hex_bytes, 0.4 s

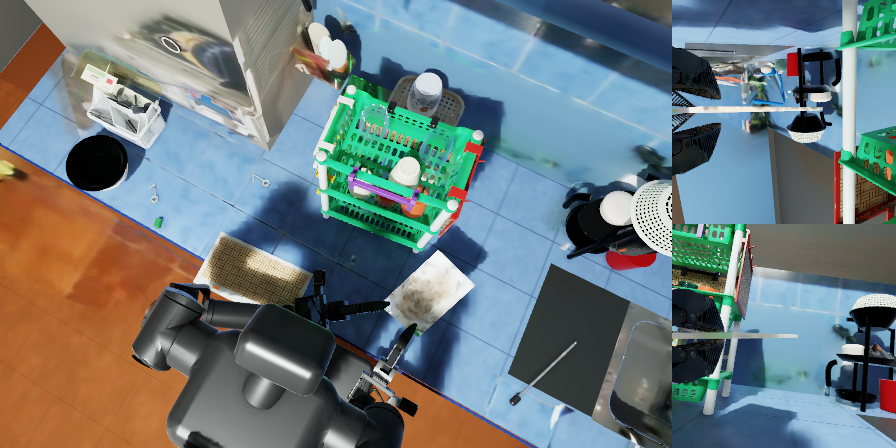R 216 1278 61, 55 -14 83, 17 98 5, 6. L 148 1285 120, 98 -19 11, -18 -98 -6, 26. Camera 1435, 0 96 27, 100 0 0

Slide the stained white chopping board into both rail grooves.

7FE8027FF800800800FFF7FF7F57FA8057EC7FCFFF
